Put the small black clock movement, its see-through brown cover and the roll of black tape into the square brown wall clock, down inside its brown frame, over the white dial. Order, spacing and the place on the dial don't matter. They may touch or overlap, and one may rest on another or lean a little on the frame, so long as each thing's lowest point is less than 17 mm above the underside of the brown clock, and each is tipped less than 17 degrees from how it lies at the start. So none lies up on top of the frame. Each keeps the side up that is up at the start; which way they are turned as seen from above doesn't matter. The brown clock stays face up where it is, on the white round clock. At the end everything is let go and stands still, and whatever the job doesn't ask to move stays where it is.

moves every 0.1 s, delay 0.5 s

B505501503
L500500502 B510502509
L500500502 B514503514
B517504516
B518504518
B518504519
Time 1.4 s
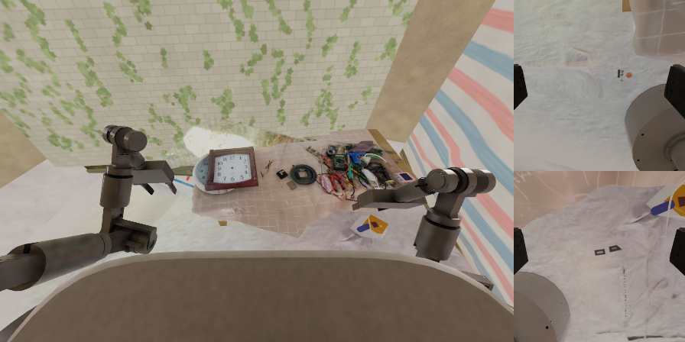C549 R615664336500596529600501496094e626651271 L400661358501600504600499501094e393635301 E500548

B519504520
B519505520
B519505520
B519505520
B518504519
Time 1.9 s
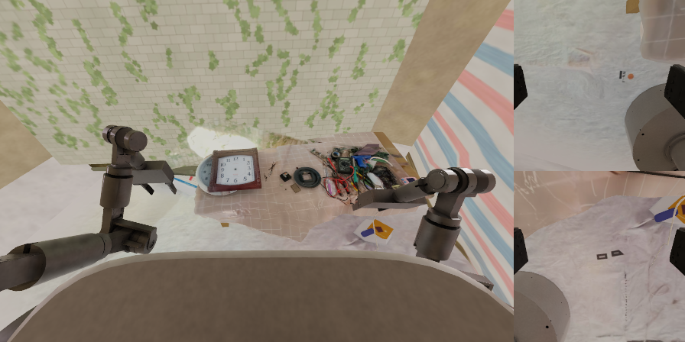C550 R608665337500596529600501497094e621651271 L393661356501600504600499502094e387636299 E500548

B518504519
B518504519
B518504519
B519505520
B519505520
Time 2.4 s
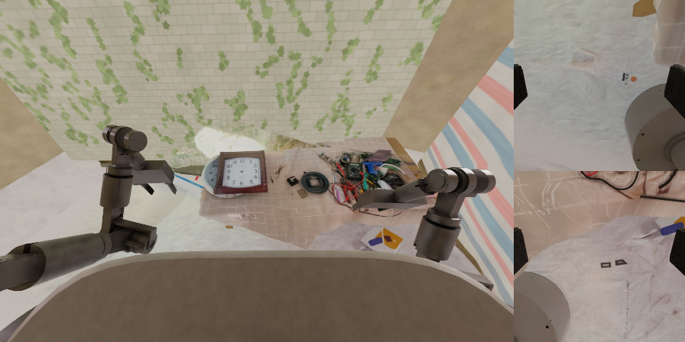C549 R609663338500596529600501497094e621649273 L394659357501600504600499502094e388633300 E500548

B519505520
B518504520
B518504520
B518504520
B518504519
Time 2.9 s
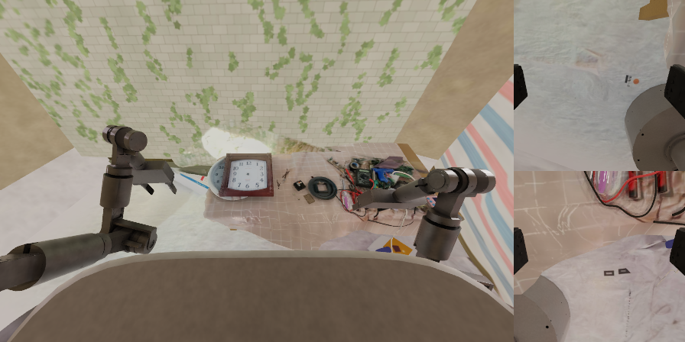C550 R612669336499596529600501499094e625655271 L397665353501600504600499504094e391639295 E500548

B519504519
B519504519
B519505520
B519505520
B518505520
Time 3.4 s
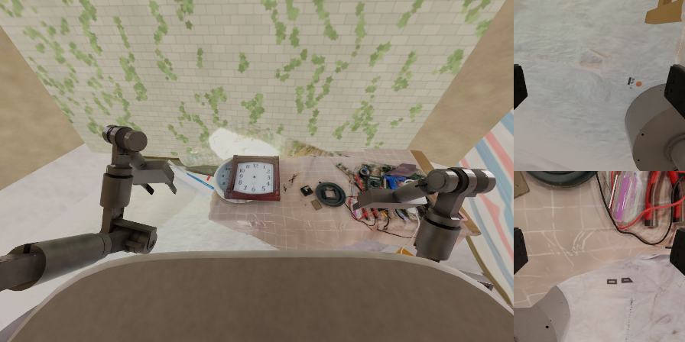C549 R607661340500596529600501497094e619648275 L392658360501600504600499502094e385632302 E500548

B518504520
B518504520
B519504519
B519504519
B519504520
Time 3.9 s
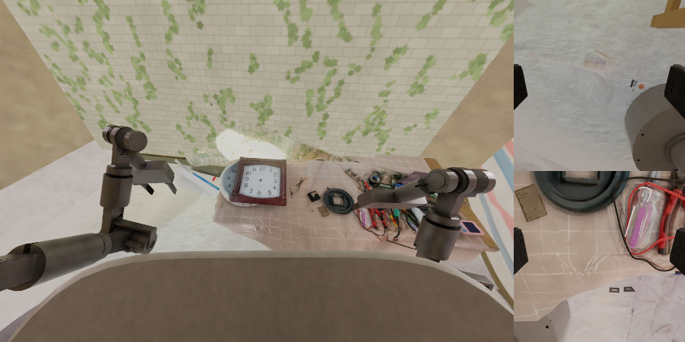C549 R606664340500596529600501497094e618650274 L391660360501600504600499502094e384634302 E500548

B519504520
B518504520
B518504519
B518505519
B519505519
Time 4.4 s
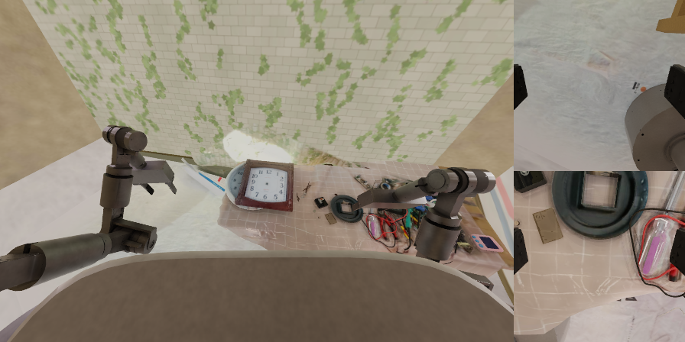C549 R608663340500596529600501497094e621649274 L393660359501600504600499502094e387634301 E500548

B519505520
B519504520
B519504520
B518504520
B518504519
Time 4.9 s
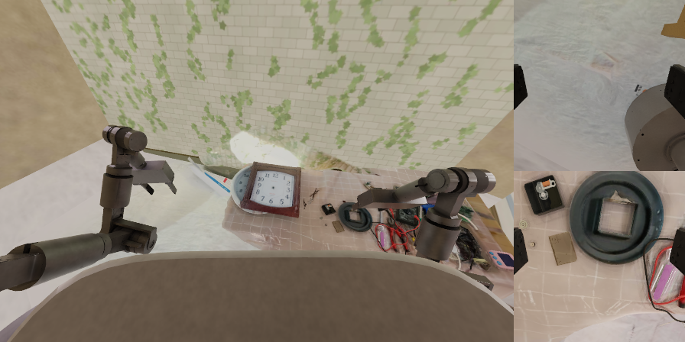C550 R607664336500596529600501496094e618650270 L392660359501600504600499501094e385634301 E500548

B518504519
B519504519
B519504520
B519504520
B514503515
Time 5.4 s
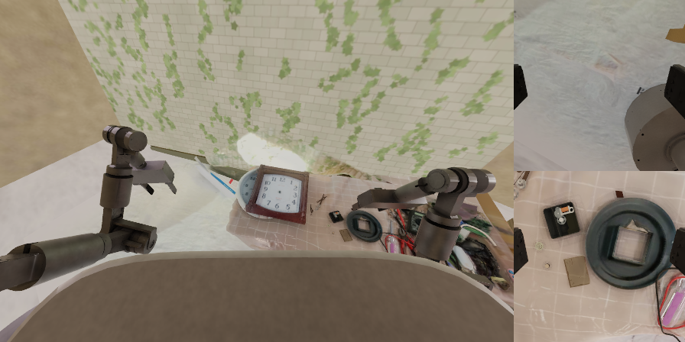C549 R609663339500596529600501497094e621649274 L393659358501600504600499502094e387633301 E500548

B509502509
B504501505
hold
hold
hold
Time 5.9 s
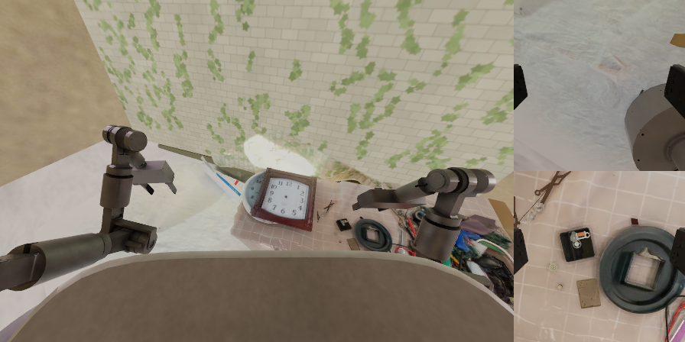C550 R609665338500596529600501497094e621652271 L394662357501600504600499502094e388636300 E500548

R500500500494500500478
R500501499489500500478
R500499500488500500493
R500499499487500500500
R500499500487500500500
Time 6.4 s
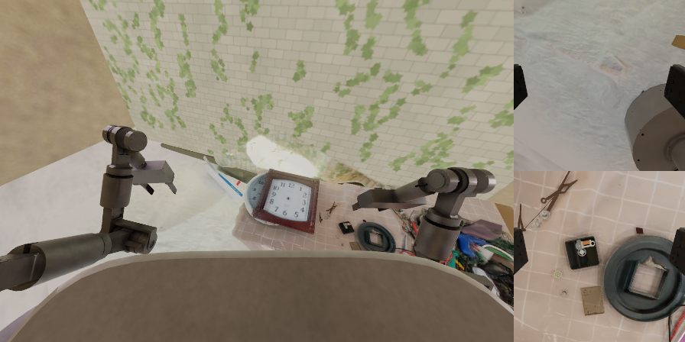C549 R613662337500596529600501497094e625648273 L398659357501600504600499502094e391633300 E500548

R500499500487500500500
R500499500493500500500e506491513
Re506497502
hold
hold
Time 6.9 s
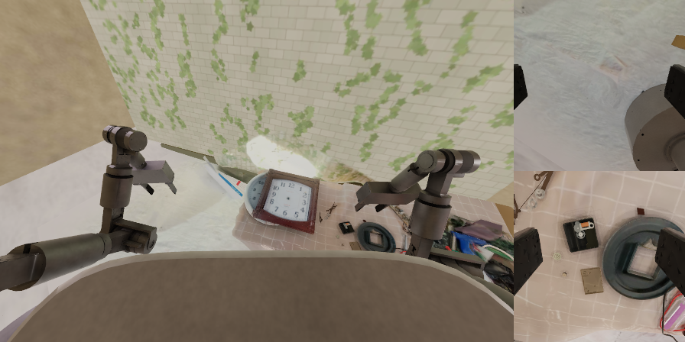C549 R613663337500600509600501497074e625643283 L398659357501600504600499502094e391633300 E500548

hold
R500501500500498500500e500501499
R501504499500495499500e501502496
R501508497500492499500e503504493
R501512495500487499500e504506488
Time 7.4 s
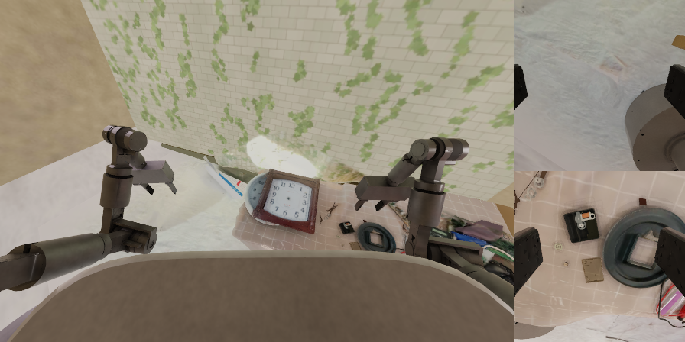C549 R613662337499600500600501497074e626640288 L398659357501600504600499502094e391633300 E500548

R501515493500482499500e505508485
R501518491500479499500e506509482
R501520490500477499500e507509479
R501521488500475499500e508509477
R501523485500473499500e509509475
R500524484500471499500e509509474
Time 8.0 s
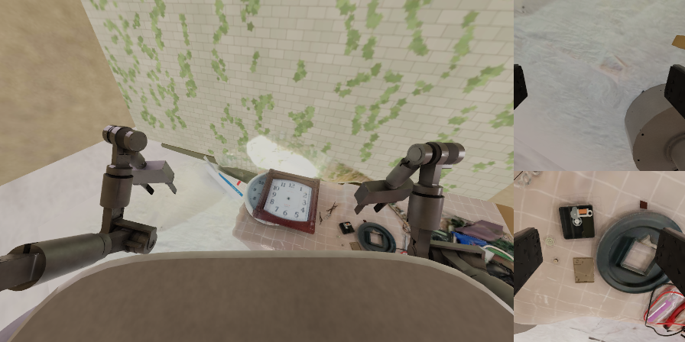C549 R613666335501600500599499513074e627642285 L398659357501600504600499502094e391633300 E500548

R499523483499470499500e509508474
R498523482499470499500e509507475
R497523480499471500500e508506473
R496522480498471500500e508505474
R496521480498471500500e508504475
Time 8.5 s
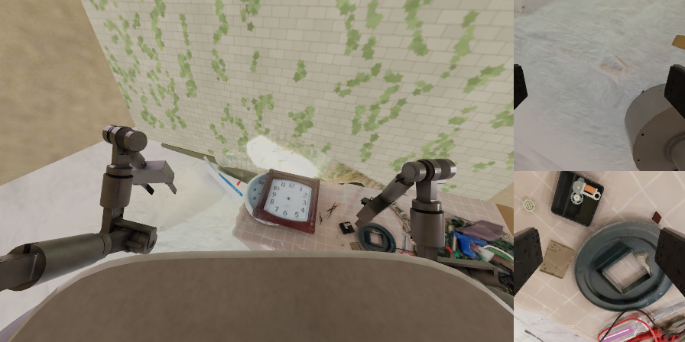C549 R614677329502600501582497557074e631646273 L398659357501600504600499502094e391633300 E500548

R496519480499474501500e508503475
R495516481499476501500e508502477
R495515482499478501500e506502480
R496513484499482501500e505501482
R497510486499485501500e505501485
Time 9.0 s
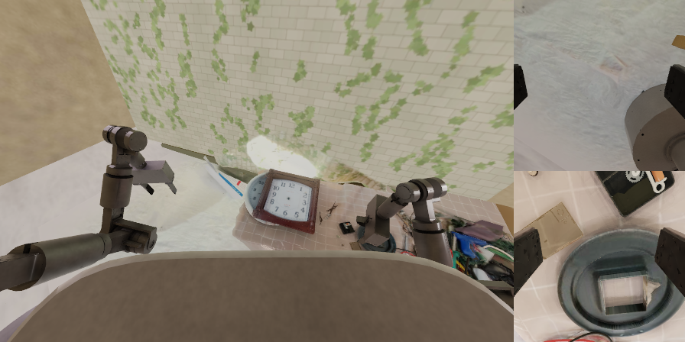C549 R612689320502600501538498593074e636650260 L398659357501600504600499502094e391633300 E500548

R497506491500489500500e503500490
R498504495500494500500e502500494
R499502498e501500497
hold
hold
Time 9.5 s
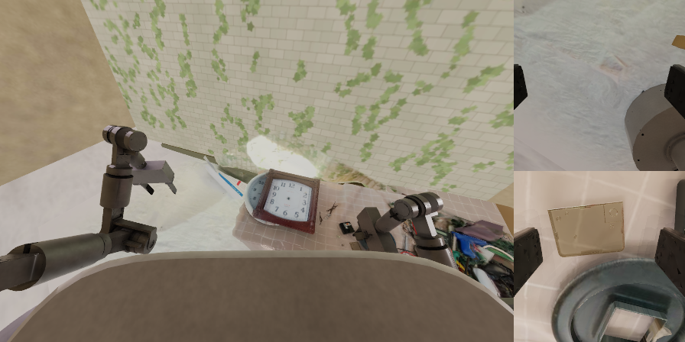C549 R610696311500600500498500600074e639651249 L398659357501600504600499502094e391633300 E500548

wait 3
R499501501
R499502501
R500501501
R500502501
R500503501
R500503500
R500502500
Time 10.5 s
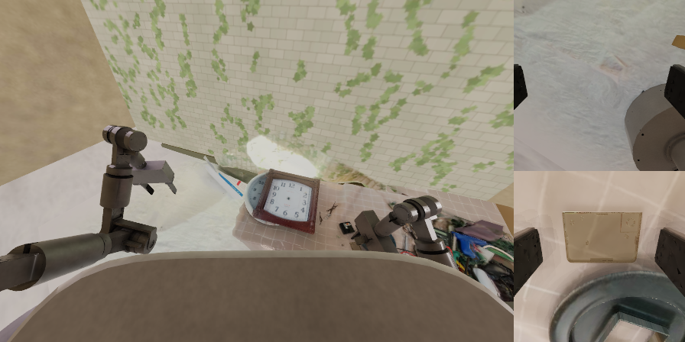C549 R609698309500600500490500599074e640651247 L398659357501600504600499502094e391633300 E500548

R500502500
R500503500
R500503500
R500503500
R500503500
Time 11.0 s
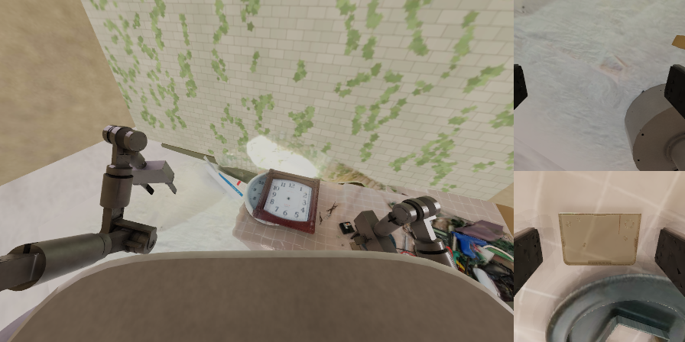C549 R609699310500600500489500599074e640651247 L398659357501600504600499502094e391633300 E500548

R500502500
R500502500
R500503500
R500503500
R500502500
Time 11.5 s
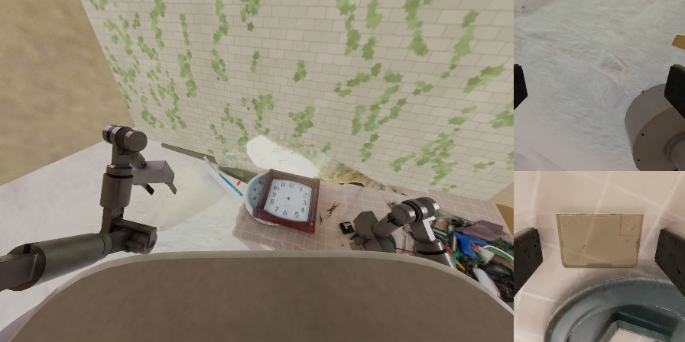C549 R609700310500600500490500599074e640651246 L398659357501600504600499502094e391633300 E500548

R500503500
R500503500
R500502500
R500500500
hold
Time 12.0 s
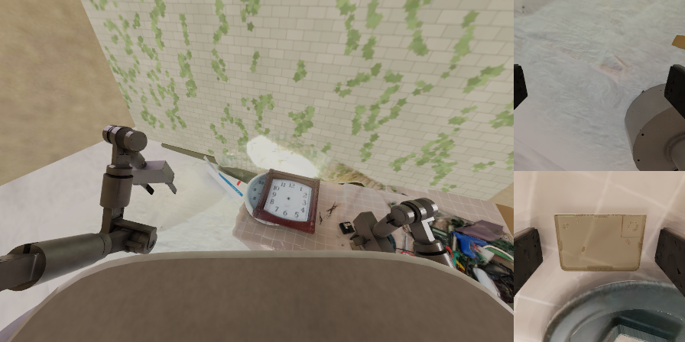C549 R609701310500600500490500599074e640651245 L398659357501600504600499502094e391633300 E500548

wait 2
R500500500500500500460
R500500500500500500460
R500500499500500500460
R498500500500500500460
R497490499500500500460
R496483499500500500460
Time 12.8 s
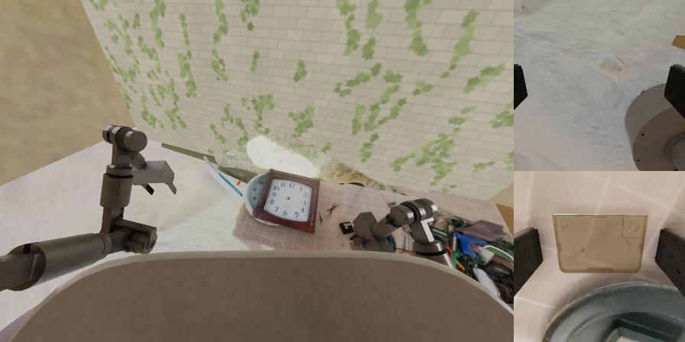C549 R609702309500600500490500599064e640651245 L398659357501600504600499502094e391633300 E500548

R498472500
R498463501
R495460504
R492460507
R484460512
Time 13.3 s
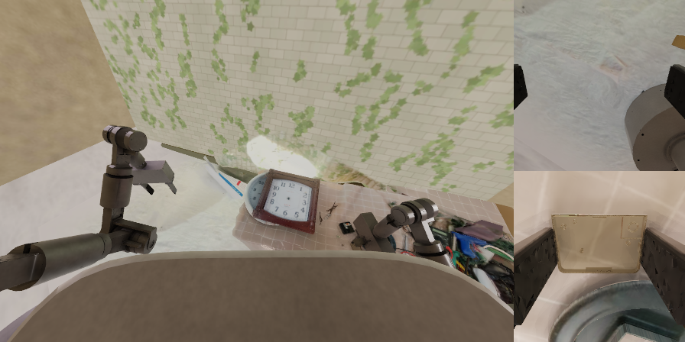C549 R608700308500600499489501599052e639651247 L398659357501600504600499502094e391633300 E500548

R477459516
R485476511e491492532
R496494504e503496510
hold
hold
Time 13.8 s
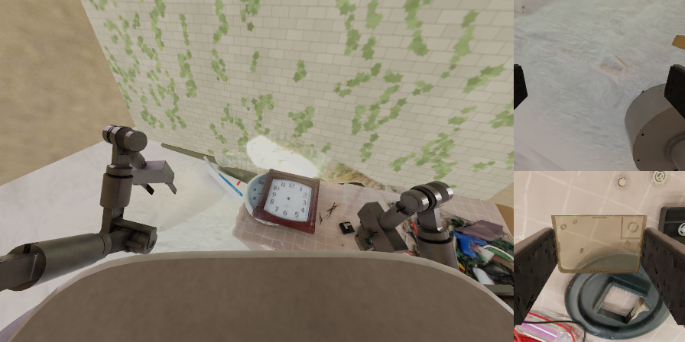C549 R605680310501600499489501599052e636649260 L398659358501600504600499502094e391633300 E500548

hold
R496501503e497500502
R486503512500501502490e490500508
R474505524499502504490e481499515
R461508533498502505490e471498522
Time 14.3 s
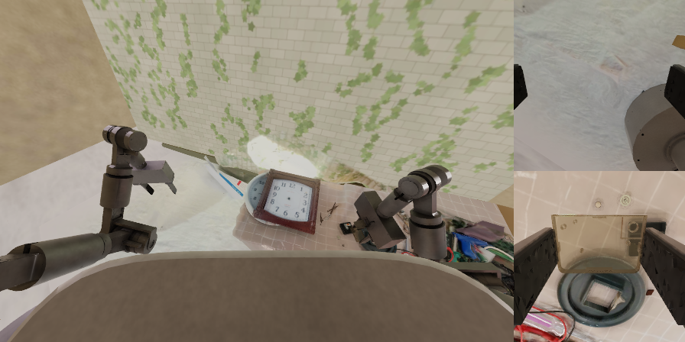C549 R600671314500600500489500599052e631647272 L398659357501600504600499502094e391633300 E500548

R450510540499501505490e464496526
R442511543499501504490e459493529
R436511544499501503490e454489531
R435511541e452486530
R435510538500499500490e451483528
R437509534500498498490e452480526
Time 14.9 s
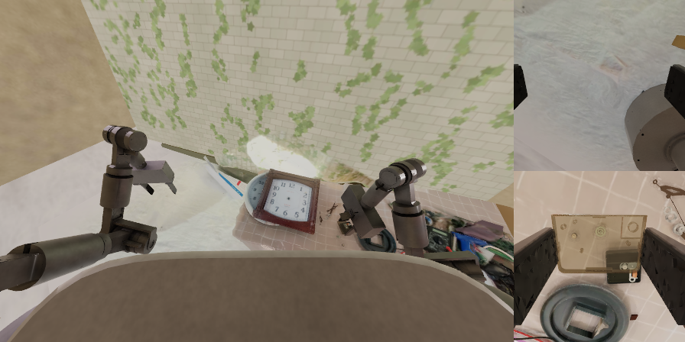C549 R587675325494600498492502600052e622646279 L398659357501600504600499502094e391633300 E500548

R444508528501498496490e455479522
R453507522502498495490e462481517
R461505517503498496490e468483512
R473503513503498496490e476487508
R485501507e486492505
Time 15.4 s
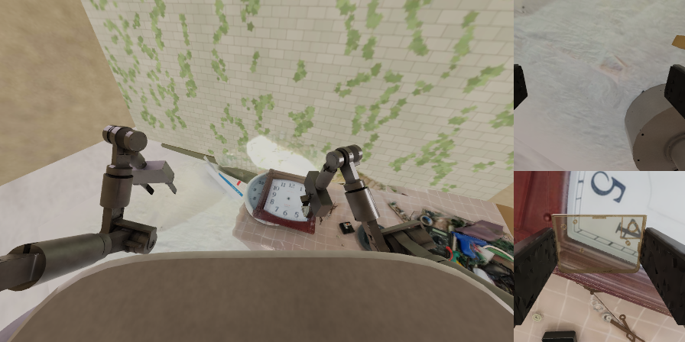C549 R554682346492600496492504600052e599640293 L398659357501600504600499502094e391633300 E500548

R494500503e495497502
hold
hold
hold
hold
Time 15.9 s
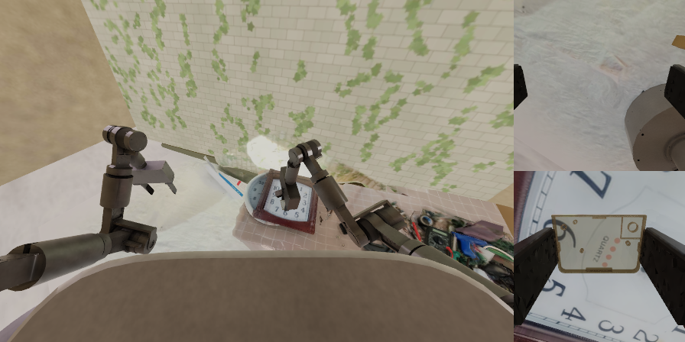C549 R533685356499600499489501599052e581631301 L398659357501600504600499502094e391633300 E500548

R500506500
R500512500
R500514500
R500510500
R500506500
R500502500500500500517
R501501500500500500517
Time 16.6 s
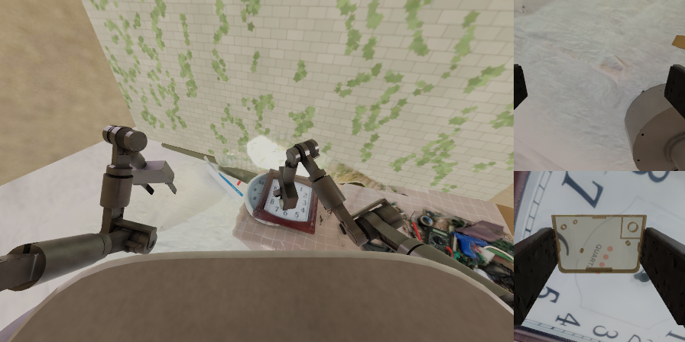C549 R532686357499600500489500599052e580631301 L398659357501600504600499502094e391633300 E500548

R500500500500500500510
hold
hold
hold
R500492500
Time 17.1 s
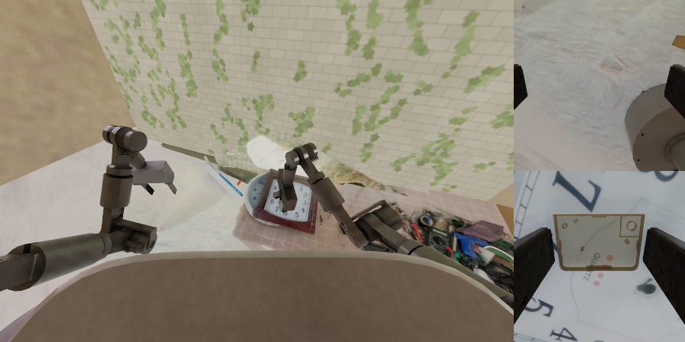C549 R532690357499600500489500599064e580631300 L398659357501600504600499502094e391633300 E500548

R500483500
R505475499
R509470497
R506482498
R502496500e504497504
Re503498504
hold
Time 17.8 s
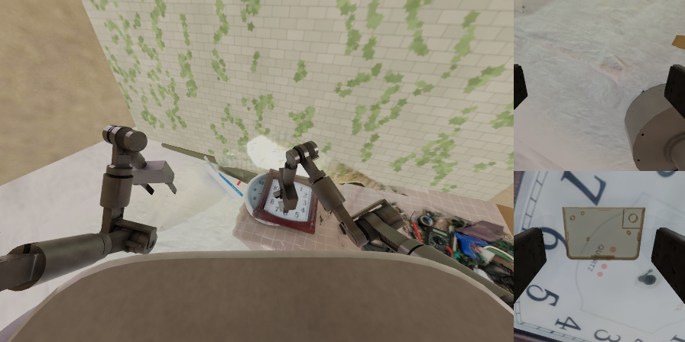C549 R533686356500600499489501599069e581631301 L398659357501600504600499502094e391633300 E500548

hold
hold
R506501498e505502499
R526503495498500502500e520510494
R551505490497500504500e538519487
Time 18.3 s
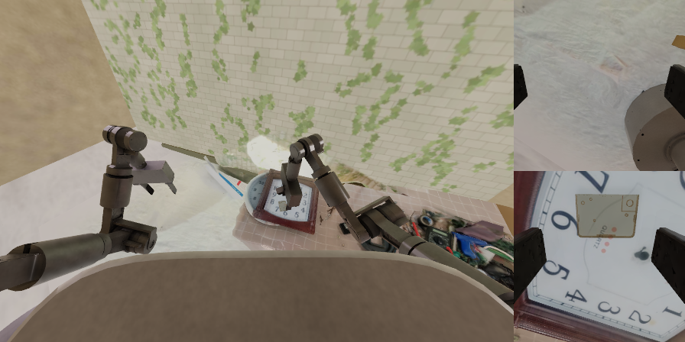C549 R535679356499600499489501599069e583630303 L398659357501600504600499502094e391633300 E500548

R575506483498500504500e556526478
R591506474499500503500e566527469
R600503467500499501500e570524463
R599500462501498498500e568518460
R588496462501498496500e559511462
R570495467502498495500e547506468
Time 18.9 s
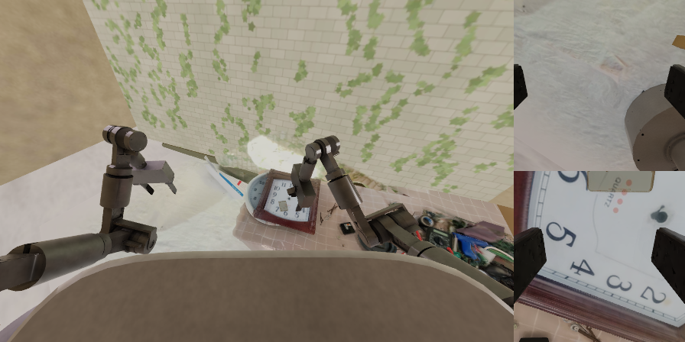C549 R550680353496600498488502599069e594634299 L398659357501600504600499502094e391633300 E500548

R542496478501499496500e529502479
R516499491e511500493
R503500498
hold
hold
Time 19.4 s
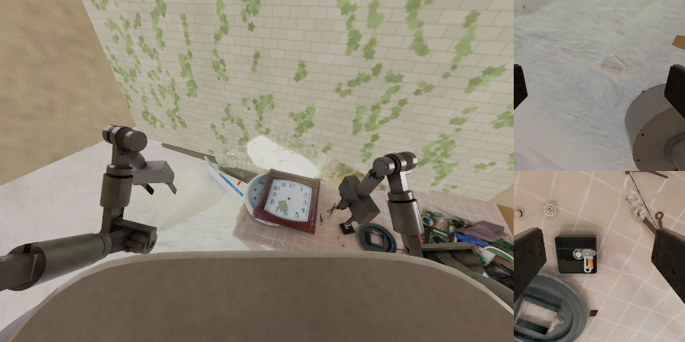C549 R598679336498600499484500599069e626644282 L398659358501600504600499502094e391633300 E500548

hold
R500506501
R500512501
R500514500
R500515500
R500514501
R500513501
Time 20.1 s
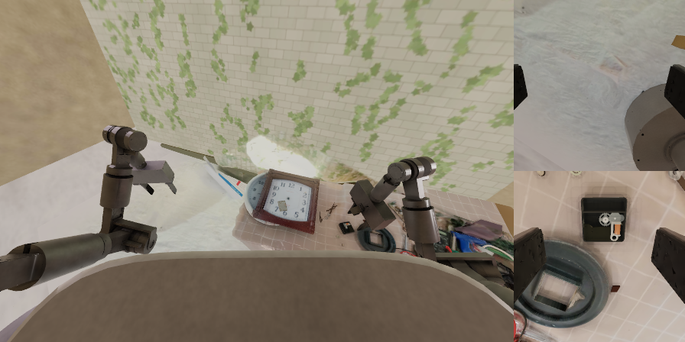C549 R605679332500600499484501599069e632645277 L398659357501600504600499502094e391633300 E500548

R500509501
R500509500
R499512501
R499514501
R500514501500499500500
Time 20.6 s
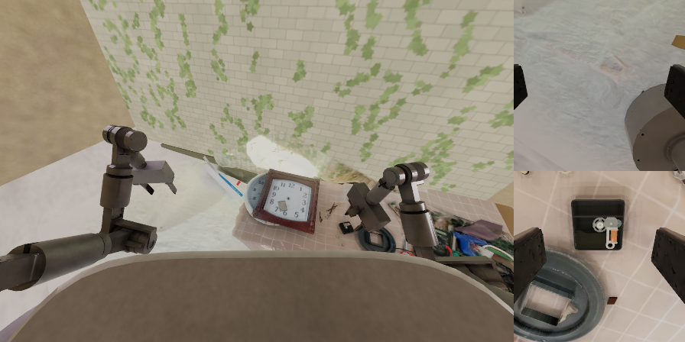C549 R605686333500600500484500599069e632646274 L398659357501600504600499502094e391633300 E500548

R500514500
R500514501
R500509501
R500508500
R500512500
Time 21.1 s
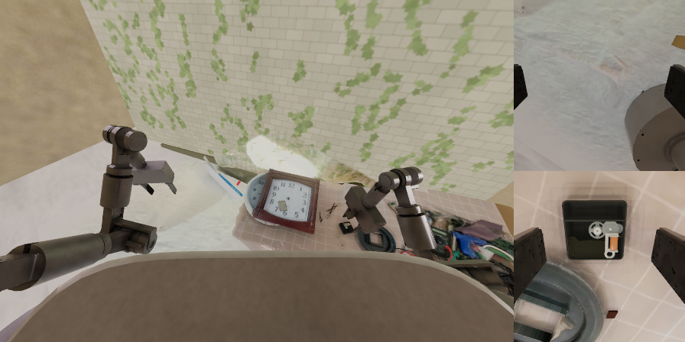C549 R605692333500600500484500599069e632647271 L398659357501600504600499502094e391633300 E500548

R500510499
R500506499
R500505500
R500503500500500500460
R500501500500500500460
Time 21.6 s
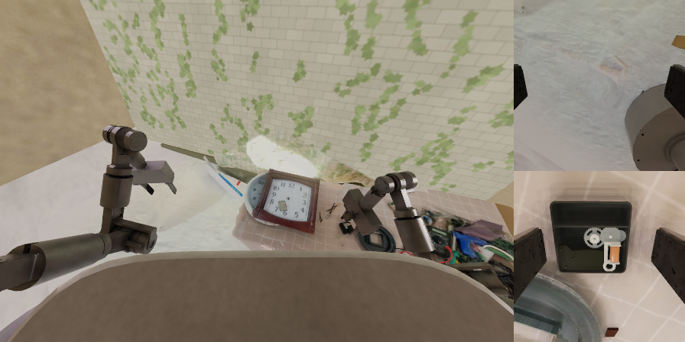C549 R605698334500600500483500599069e632648269 L398659357501600504600499502094e391633300 E500548

R500500500500500500460
R500500500500500500460
R500500500500500500460
R500500500500500500460
R500491500
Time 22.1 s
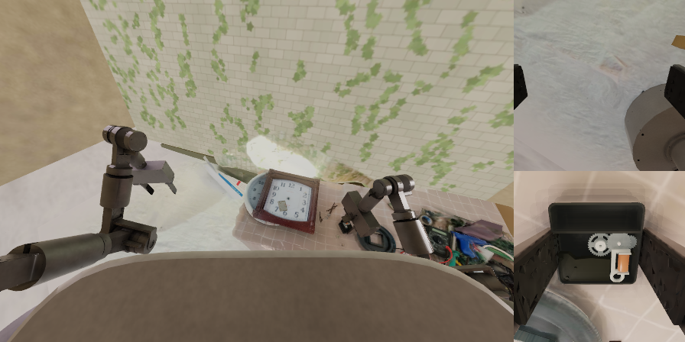C549 R605701334500600500483500599047e632649267 L398659357501600504600499502094e391633300 E500548

R500483500
R499472500
R497461502
R488458506
R478457509
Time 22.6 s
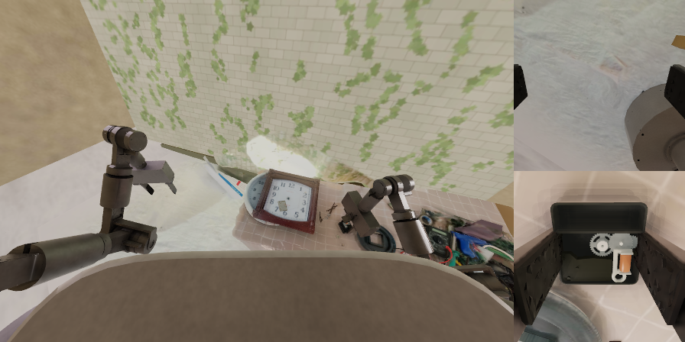C549 R605701333500600499483500599045e632649268 L398659357501600504600499502094e391633300 E500548

R485475507
R496493503
hold
hold
hold
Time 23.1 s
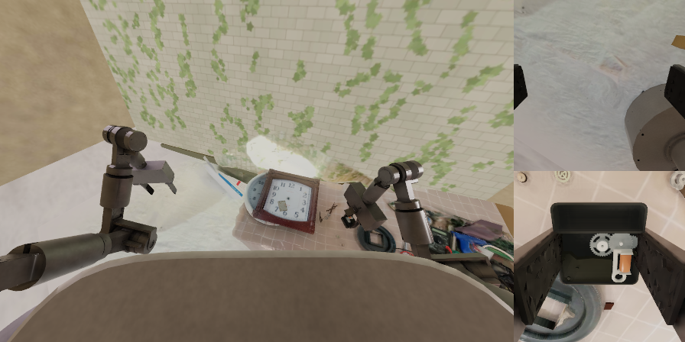C549 R601683334500600499483501598045e630646276 L398659357501600504600499502094e391633300 E500548

R493501503500501501490e496500502
R475502512500506502490e482499511
R453503523499511502490e466495522
R434502530499513502490e453491530
R425499531500514501490e445486532
R425496527500514499490e445483529
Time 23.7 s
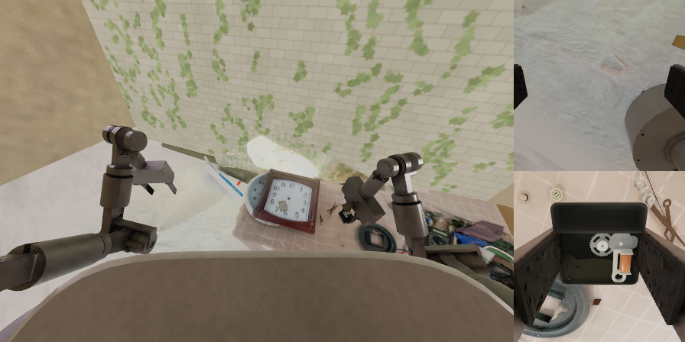C549 R598679336499600500483500599045e625644282 L398659357501600504600499502094e391633300 E500548

R430494523500512498490e448481526
R445495515501509498490e459483517
R467496508501505499490e475490509
R487497503e490496503
R497499501
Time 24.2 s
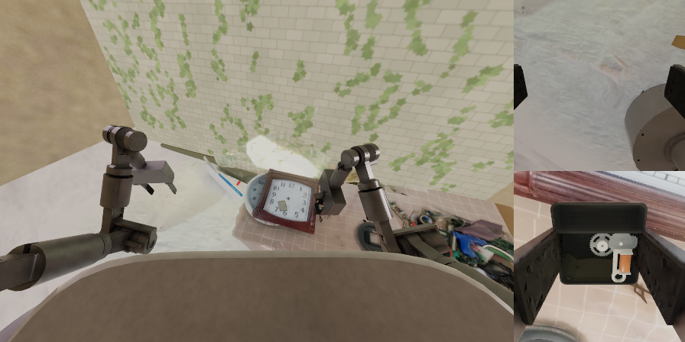C549 R569680348497600498507502600045e607640293 L398659357501600504600499502094e391633300 E500548

hold
hold
hold
R500506501
R500512501
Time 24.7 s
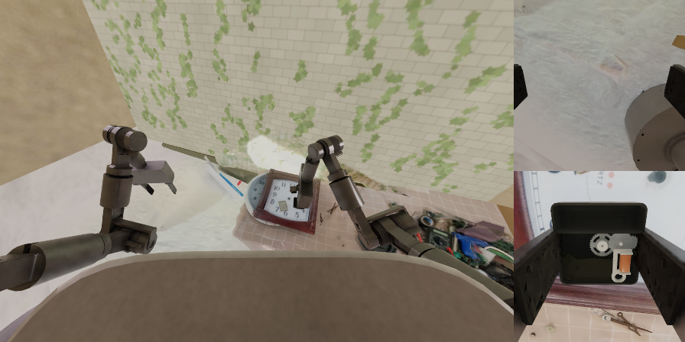C549 R549679354499600499518501598045e591634300 L398659357501600504600499502094e391633300 E500548

R500514500
R501514500
R501514500501500500490
R500514500
R500515500
R500508500
R500504500
